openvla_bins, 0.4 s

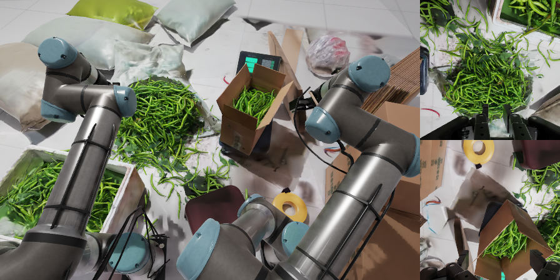R 324 -104 781, -2 11 99, -100 6 -3, 88. L -369 -165 853, -2 13 99, -100 5 -3, 25. Camera 1228, 0 -57 -82

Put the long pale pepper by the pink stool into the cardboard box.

113 134 150 111 117 123 255 128 128 128 128 128 128 70
